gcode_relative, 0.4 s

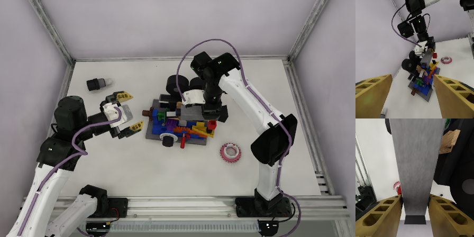R 302 -99 213, 1 7 -100, 100 3 2, 42. L 220 136 354, 55 -79 -26, -79 -40 -46, 76. Camera -159 -4 966, 49 2 -87, 0 -100 -2

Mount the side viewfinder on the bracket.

T1 G91 G1 X0.5 Y-0.3 Z0.0 A0.0 B0.0 C0.0 S0.0
T2 G91 G1 X-5.6 Y-21.9 Z-0.5 A-0.9 B-2.4 C-4.9 S75.0
